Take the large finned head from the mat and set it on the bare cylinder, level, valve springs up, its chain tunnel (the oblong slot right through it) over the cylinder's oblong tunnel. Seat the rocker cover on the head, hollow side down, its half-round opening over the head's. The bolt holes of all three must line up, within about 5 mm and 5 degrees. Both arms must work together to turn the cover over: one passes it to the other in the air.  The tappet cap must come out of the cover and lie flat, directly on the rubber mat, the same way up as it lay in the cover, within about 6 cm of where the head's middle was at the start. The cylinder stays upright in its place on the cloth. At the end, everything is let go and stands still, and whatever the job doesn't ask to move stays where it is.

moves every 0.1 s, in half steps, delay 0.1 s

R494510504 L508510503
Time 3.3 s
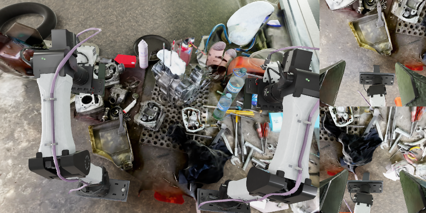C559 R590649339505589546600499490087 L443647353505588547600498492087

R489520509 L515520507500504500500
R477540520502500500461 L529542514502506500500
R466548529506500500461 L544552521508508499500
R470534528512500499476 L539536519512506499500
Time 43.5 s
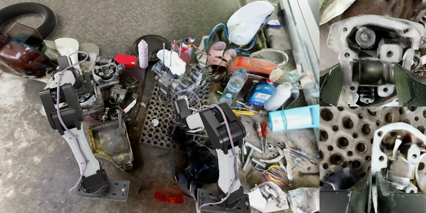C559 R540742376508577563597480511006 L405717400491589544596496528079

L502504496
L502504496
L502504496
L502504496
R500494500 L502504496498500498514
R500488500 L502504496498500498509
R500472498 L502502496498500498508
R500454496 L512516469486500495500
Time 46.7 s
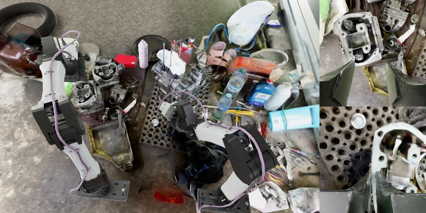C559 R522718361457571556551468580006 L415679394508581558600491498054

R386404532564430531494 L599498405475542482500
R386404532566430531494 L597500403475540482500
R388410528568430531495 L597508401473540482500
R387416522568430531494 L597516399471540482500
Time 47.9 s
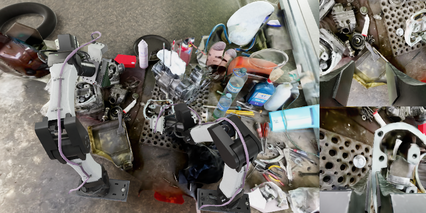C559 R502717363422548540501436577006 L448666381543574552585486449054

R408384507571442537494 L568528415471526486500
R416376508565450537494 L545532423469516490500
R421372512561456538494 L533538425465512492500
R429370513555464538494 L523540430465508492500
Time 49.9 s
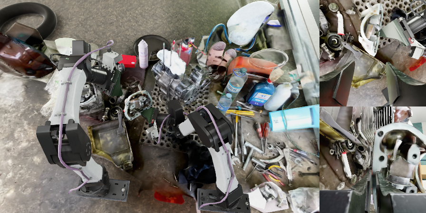C559 R481713369403520512483404523006 L462668370557574537573475436054

R464410467550462528494 L501502490
R470412468544466529494 L500500496
R474416468540468527494
R474418468538470527494
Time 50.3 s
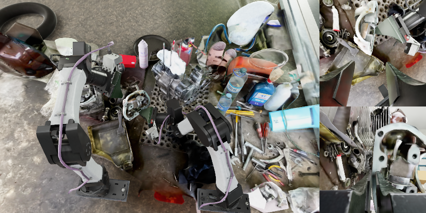C559 R479712369402518508484403517006 L462668368557575534573473437054

R476418470538472525494 L500498504
R478422472536474525494 L500498504
R482428473532478522494 L500498504
R486436479528482520494 L500498504
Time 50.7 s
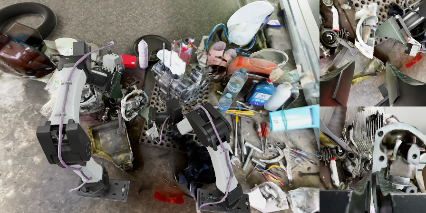C559 R477709367401514503487401511006 L462669368557575534573473437054

R493450484523486516495 L500498504
R495460490519492513495 L500498504
R500470496515496509494 L500498504
R500482502508500505494 L500498504
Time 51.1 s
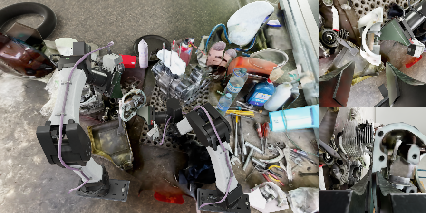C559 R475703365400507497493400502006 L462669368557575534573473437054

R502490504 L498498504
R502498506 L498498504
R502502506 L498498504
R502504506 L498498504
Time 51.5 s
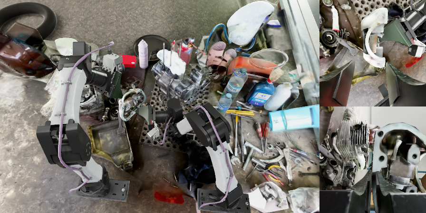C559 R475701364400505496495400498006 L462669368557575534573473437054

R502504506 L498498504
R502504506 L498498504
R502504506
R502504506
R502504506
R502504504
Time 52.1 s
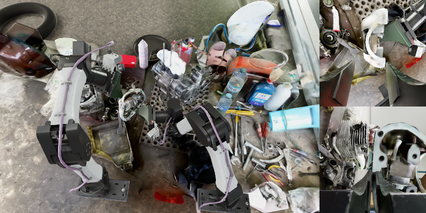C559 R475701364400505496495400498006 L462668368557575534573473437054

R502504504
R502504502
R502504502
hold
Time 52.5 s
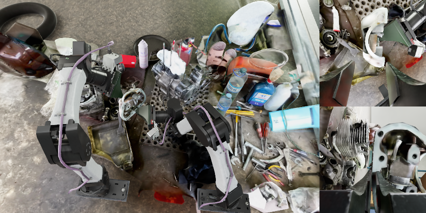C559 R475701365400505497495400498006 L462668368557575534573473437054

hold
hold
hold
hold
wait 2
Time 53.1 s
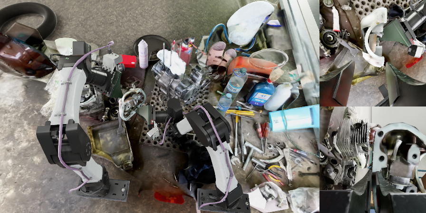C559 R475702365400505497495400499006 L462668368557575534573473437054

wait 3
L504506504
L507512508
L511522515502498500500
L519534519502496500500
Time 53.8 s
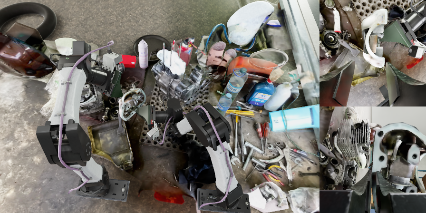C559 R475702365400506497494400499006 L462668369557574535573474437054

L521544515
L519546511
L511538509
L507534508
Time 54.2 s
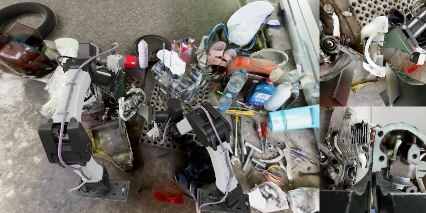C559 R475702365400506497494400499006 L466672372558573536573474436054

L506536504498494504500
L506538502496496504500
L506538500496496504500
L502532502498496504500
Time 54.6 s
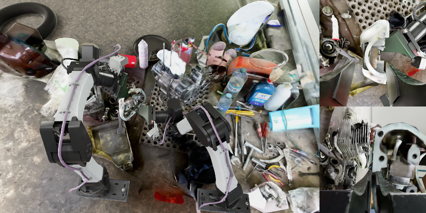C559 R475702365400506497494400499006 L468675373559572537572473436054

L502534500496496506500
L502534498496496506500
L502536498496496506500
L502540498494496506500
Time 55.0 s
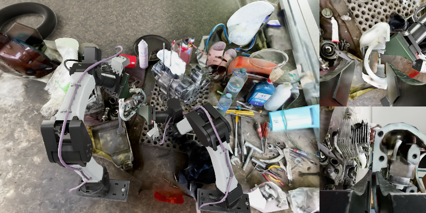C559 R475702365400506497494400499006 L469677374559571537572474436054

L502542500496494506500
L504542502496496506500
L504544500494496506500
L502540502496496506500
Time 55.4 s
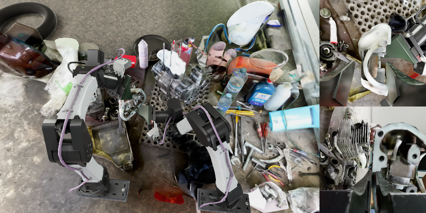C559 R475702365400506497494400499006 L471680374559571537572473436054

L500540500494494506500
L500540500495494508500
L500540500495496508500
L500540498494496506500
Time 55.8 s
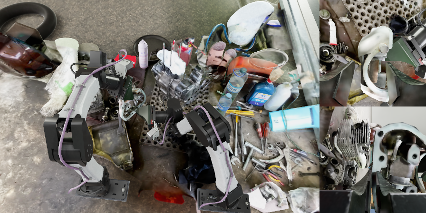C559 R475702365400506497494400499006 L472682375559571538572474436054

L498540496494496506500
L496536496494494506500
L496532496494496506500
L496528494495496508500
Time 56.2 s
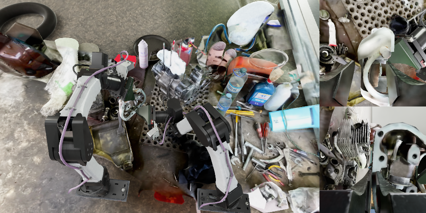C559 R475702365400506497494400499006 L473684376559571538572473436054

L494528494495496508500
L493526492494496506500
L493526492494496506500
L493522492496496506500
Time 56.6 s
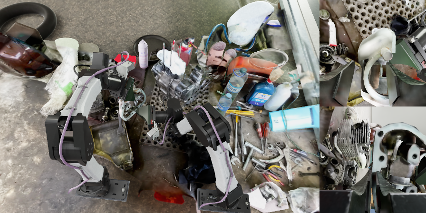C559 R475702365400506497494400499006 L472685376558572537573474437054

L496514496
L498506498
hold
hold
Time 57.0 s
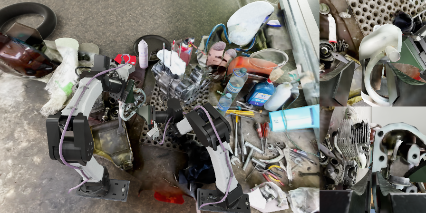C559 R475702365400506497494400499006 L472687375556574537574475438054

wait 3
L502496500
L502496500
L500496500
L500496500
hold
L500496500500500500460
L500496500500500500460
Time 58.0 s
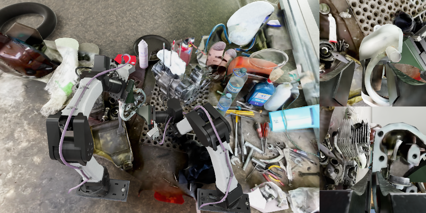C559 R475702365400506497494400499006 L472688375556574537575474438047

L500496500500500500461
L496496502502500500466
L496496502502500500466
L496496502502500500466
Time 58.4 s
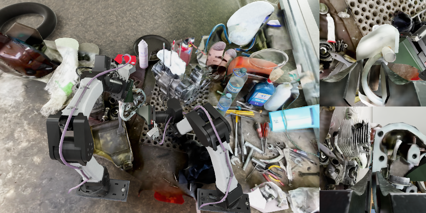C559 R475702365400506497494400500006 L473688375556574536574474438035

L498496502
hold
L498496502
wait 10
R500498498502500500526
R500498498502500500526
R500500500500500500521
R500518502488502495500
R500520502488502495500
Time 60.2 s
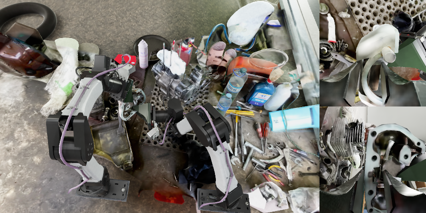C559 R475699365400503497497400493032 L472688375556574537574474438035

R500520502488502495500
R502520502488502495500
R502520502488502495500
R502518502488502495500
R508518501488502495500
R516518501490502495500
R536516501490500495500 L502496502
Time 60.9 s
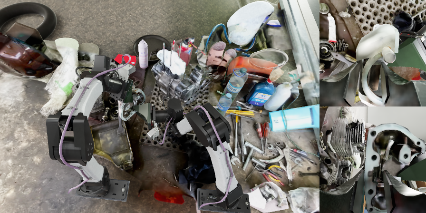C559 R475699365400503497497400494032 L472688375556574537574475438035

R556514502490502495500 L504498502
R577510509488506495500 L498492502502498502490
R585508510488508495500 L494488504504498506490
R581504516486512495500 L484478507509496517490
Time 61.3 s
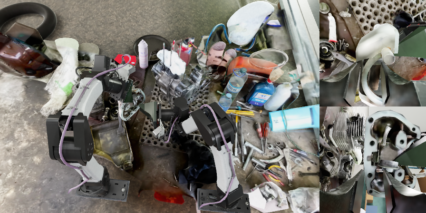C559 R484698367400504500496400495032 L472688375555575537575475438035

R578504520479518493500 L475466510514494525490
R572506527473522494500 L465448517521492535490
R570508531469526492500 L457432521527492542490
R567516535467528492500 L456424523530490548490
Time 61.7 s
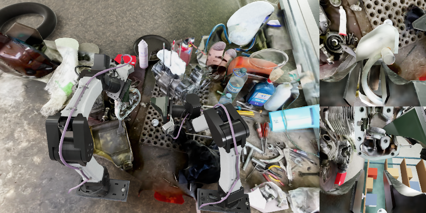C559 R496692372401503510496400497032 L466687376544580540580486441035

R565524533465530492500 L451424522530490550490
R550534526467526492500 L445430522530488554490
R537540519467520492500 L440434524528486556490
R523544510471514494500 L436434529528482558490
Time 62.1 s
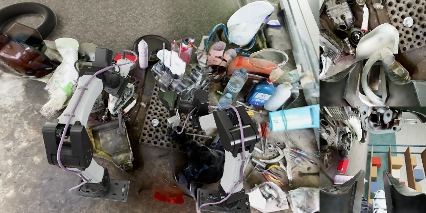C559 R504688377402505520496400502032 L461680378524583549582510444035

R516544505475510494500 L432430533530482558490
R512544503480508495500 L430428537532480560490
R510540501482508495500 L426428537533478562490
R510538501482508495500 L425426542535476564490
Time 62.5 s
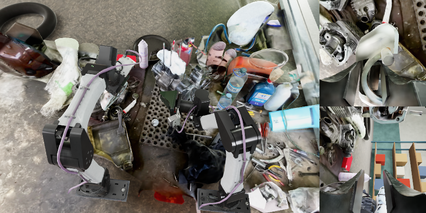C559 R505688378403506523495400506032 L454676380502584555580532449035

R510538501482506495500 L423424548535474564490
R510532499486506497500 L420424554537472564490
R506524500490504499500 L420426560537470566490
R504516500494502498500 L420434564535468568490
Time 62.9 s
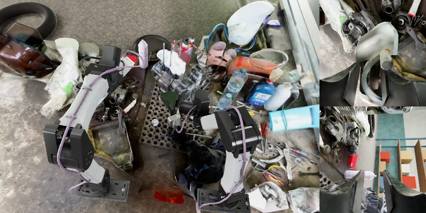C559 R507692378404509525494401512032 L445672382479578559573553457035

R500508500 L420442564533466568490
R498506500 L420448562531464568490
L418446558529460568490
L418450554527456568490
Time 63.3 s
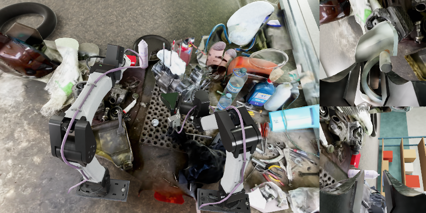C559 R507693378404510526493401515032 L437670388456566561562571468035

L415454548525454568490
L417452546525452568490
L413444540527448568490
L412442534527444566490
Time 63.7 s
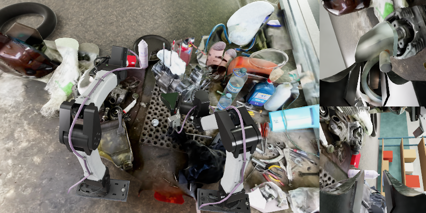C559 R507693378404510526493401515032 L429673396436552557547585476035

L416442530525440564490
L425446521522444559490
L435454511520448553490
L448464498517456543490
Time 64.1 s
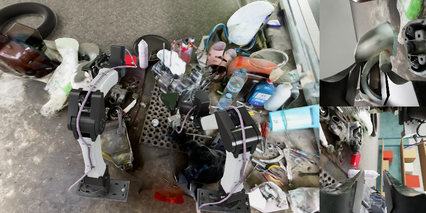C559 R507693378404510526493401515032 L419674405419534548532594487035

L457472491515462535490
L465478486514468529490
L471488484512472525490
L475500482508474522490
